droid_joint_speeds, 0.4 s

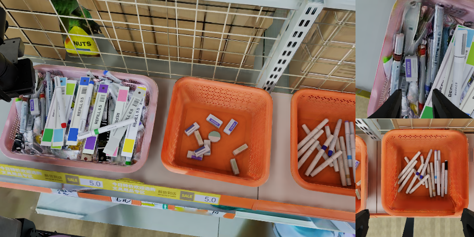R joints -13 74 90 -79 -7 -12, 272 -353 298, 46 1 -89, 1 -100 -1, 90. L joints 10 96 84 -70 -2 -9, 328 377 163, 13 7 -99, 34 -94 -2, 29. Camera 53 -14 803, 37 5 -93, 13 -99 0

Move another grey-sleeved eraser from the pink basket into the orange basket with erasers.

[0.00, 0.00, 0.00, 0.00, 0.00, 0.00, 0.00, 0.04, 0.04, -0.05, 0.07, 0.03, 0.05, 0.69]
